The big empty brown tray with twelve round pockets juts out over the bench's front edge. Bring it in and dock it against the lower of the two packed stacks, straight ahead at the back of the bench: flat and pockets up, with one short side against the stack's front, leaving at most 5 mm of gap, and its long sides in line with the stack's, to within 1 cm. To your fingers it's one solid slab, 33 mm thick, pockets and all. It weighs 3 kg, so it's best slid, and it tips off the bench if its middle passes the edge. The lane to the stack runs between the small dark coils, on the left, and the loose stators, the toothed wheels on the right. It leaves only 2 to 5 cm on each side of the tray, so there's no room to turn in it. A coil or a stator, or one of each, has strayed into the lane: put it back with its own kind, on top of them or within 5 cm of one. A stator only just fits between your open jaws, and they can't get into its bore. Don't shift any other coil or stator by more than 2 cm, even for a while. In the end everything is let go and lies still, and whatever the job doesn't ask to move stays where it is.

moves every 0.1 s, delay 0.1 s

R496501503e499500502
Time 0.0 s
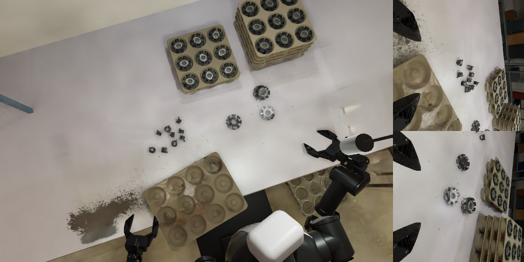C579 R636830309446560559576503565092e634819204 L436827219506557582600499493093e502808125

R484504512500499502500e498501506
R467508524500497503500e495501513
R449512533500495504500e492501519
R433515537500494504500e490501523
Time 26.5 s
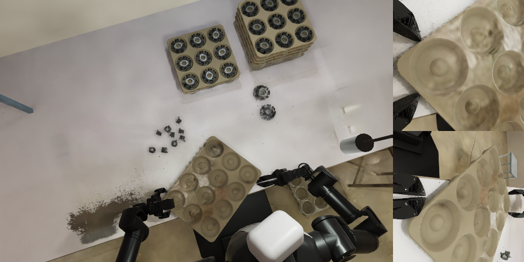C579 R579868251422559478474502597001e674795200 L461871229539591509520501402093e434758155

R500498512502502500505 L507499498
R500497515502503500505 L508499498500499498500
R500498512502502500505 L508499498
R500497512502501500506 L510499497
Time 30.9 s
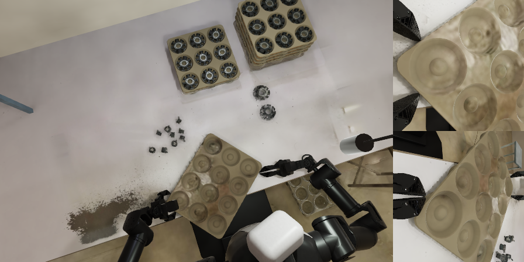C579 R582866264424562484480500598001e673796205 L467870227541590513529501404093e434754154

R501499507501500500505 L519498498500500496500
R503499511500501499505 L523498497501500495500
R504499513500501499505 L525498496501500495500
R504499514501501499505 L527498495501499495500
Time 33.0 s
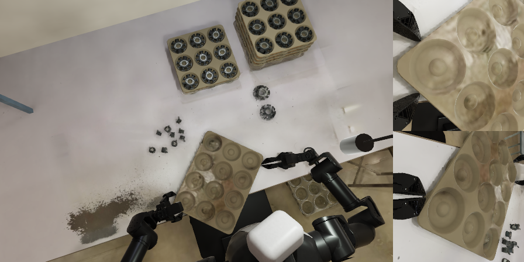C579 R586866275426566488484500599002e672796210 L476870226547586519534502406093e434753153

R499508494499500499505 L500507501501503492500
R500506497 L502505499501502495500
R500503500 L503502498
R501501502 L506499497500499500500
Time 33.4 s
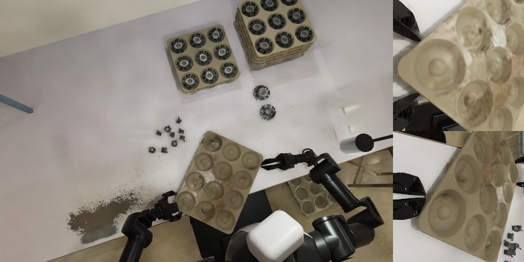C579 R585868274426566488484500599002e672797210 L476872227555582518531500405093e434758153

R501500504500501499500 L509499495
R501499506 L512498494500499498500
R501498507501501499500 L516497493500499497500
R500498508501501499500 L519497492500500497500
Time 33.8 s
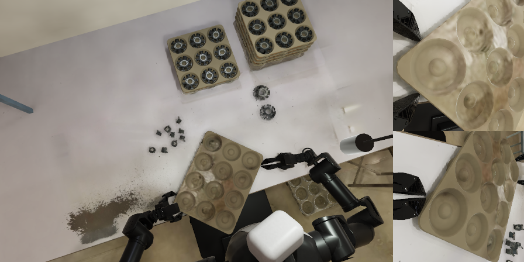C579 R586868275426567488485501599002e672797210 L477872226553582520534502406093e434756153

R500497508501502499500 L522496492500500497500
R499497508 L523496492500500496500
R499497508501501499500 L525495492500500495500
R499497508 L526495492500500495500
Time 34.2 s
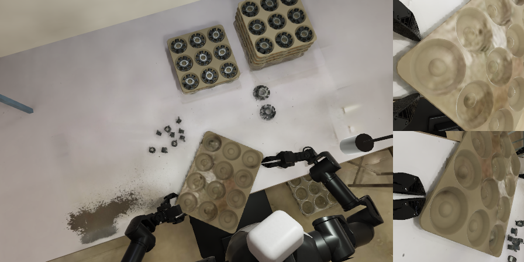C579 R586868278428568490487501599002e672797211 L479871225552582522537502407093e434754153

R498497507501501499500 L527495492500500496500
R498498507500502499500 L526496492500500496500
R499498507 L527495492500500495500
R498497508501501499500 L527495492500499495500
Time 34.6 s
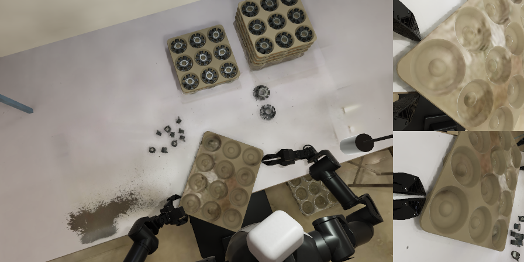C579 R587868281429570492490501599002e671797213 L484871223553582524540502408093e434753152

R499498507 L527495493501499495500
R499498507501501499500 L526495493501500495500
R499498508500502499500 L526494493501500495500
R499498509 L527494494501499495500
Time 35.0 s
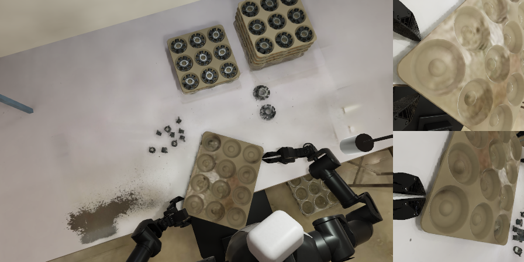C579 R588867284430571494492501600002e671797214 L488871221553580527543502410093e434752152

R498498509501501499500 L527494494500499495500
R498499508500501499500 L526494494500499495500
R498498508500501499500 L526494495501499495500
R498498509500501499500 L526494495501499495500
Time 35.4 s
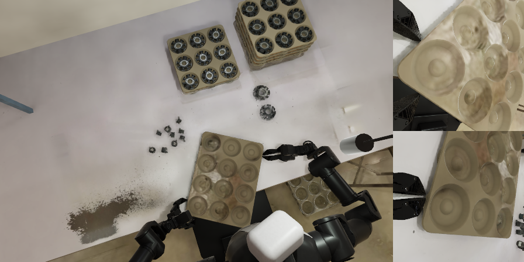C579 R588867288432573496495501600002e670797216 L493871220554579529546501411093e434752152

R499499508500501499500 L526494495501499495500
R499499508500502499500 L526494495501499495500
R498499508 L526494495501499495500
R498499509501501499500 L526494496501499495500
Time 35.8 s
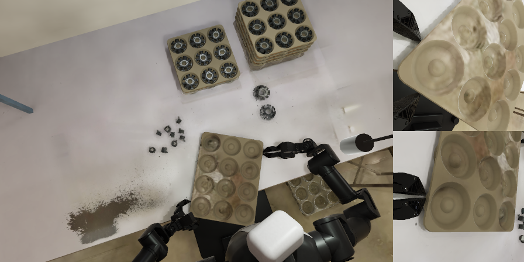C579 R589867292433575498497501600002e669798218 L498871219554578532549502413093e434753151

R498499509500501499500 L526494496501499495500
R498499509500502499500 L526494496501499495500
R497499508 L526494497501499496500
R497499508500501499500 L526494497501499496500
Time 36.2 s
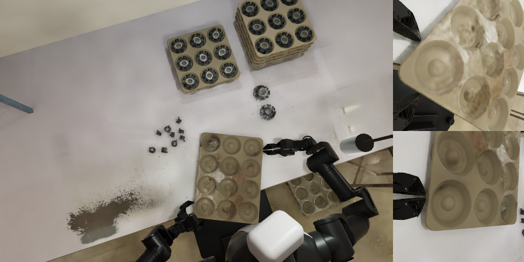C579 R589867296435576500500500600002e668798221 L502871218554576535552502415093e434754151

R497499508500501499500 L526493497501499495500
R496499508500501499500 L526493497501499495500
R496499508499501499500 L525493499501499495500
R497499508500501499500 L525493499501498495500
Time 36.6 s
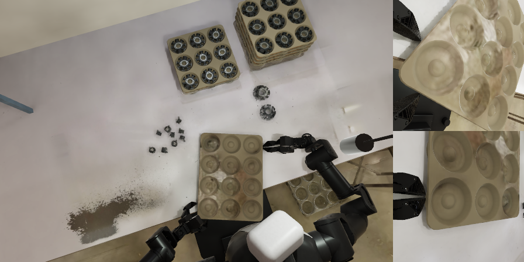C579 R589867301437578502503500600002e667799223 L508871217554575538555502417093e435756151

R497499507500501499500 L525493499501498495500
R500500500 L500500500500500500500
R500500500 L500500500500500500500
R499501498 L496500503
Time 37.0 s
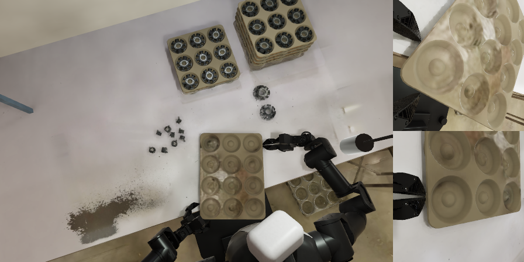C579 R589867302438578503504500600002e666799225 L509870217555575538556501417093e435756151

L502500501
hold
hold
R506491493500501501520
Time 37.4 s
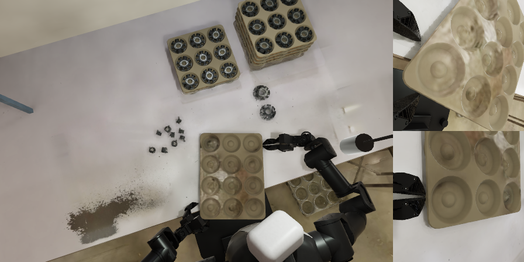C579 R589867302438578503504500600003e667798224 L508871217554575539557502418093e435756151

R513481487500503502520
R516475479500506502540
R516474473500509503532
R512473467500510504540
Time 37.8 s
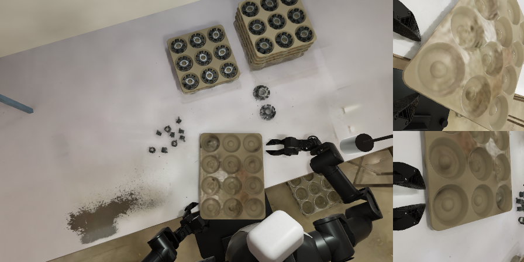C579 R592858296435576506510500600033e671796216 L509871217554575539557502418093e435756151

R511474465500510503535
R509478468501509503540
R508481472501508503530
R506491484500505501518
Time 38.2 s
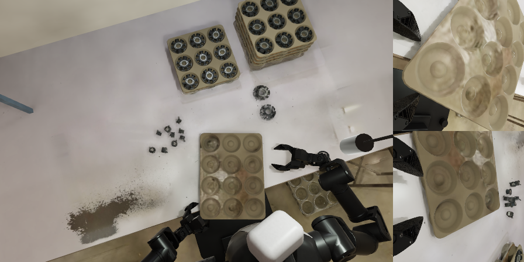C579 R595848284432572516523500597080e675794198 L509871217554575539557502418093e435756151

R504498495500502500507
R503501500
R502501500
R502501500
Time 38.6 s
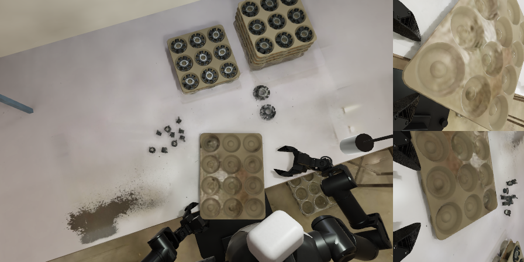C579 R596846281432571518526500597093e674793192 L509871217554575539557502418093e435756151

R502501500
R502501500
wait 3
R500503497e500499498
R500511490e499498489
R500521478e497496477
R500531465499501501500e496492464
R501536453499503502500e494487454
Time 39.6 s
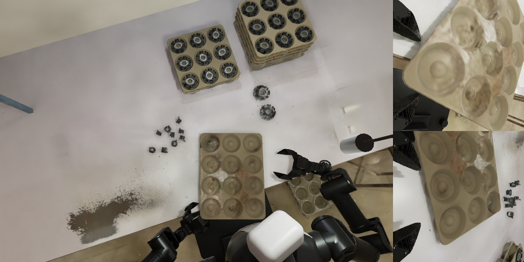C579 R596851276432571519526498597093e674792186 L509871217554575539557502418093e435756151

R501536442499503502500e492480448
R502533433498503502500e491472446
R503527427498504502500e489465446
R504520424498505501500e486458447
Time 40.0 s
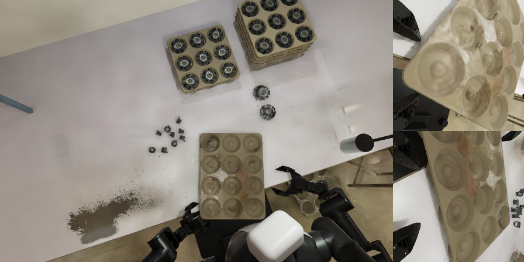C579 R596863255431568524530497595093e670783166 L509871217554575539557502418093e435756151

R503511424498505501500e485454453
R501502429498505502500e484453460
R501496436497505502500e484455468
R501493448498504501500e485460476
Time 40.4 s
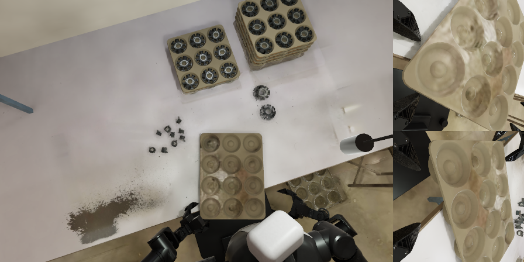C579 R597866228431566528536498593093e665766149 L509871217554575539557502418093e435756151

R501492461499503501500e488469484
R500495475e492481491
R500499489e497492496
R500500497
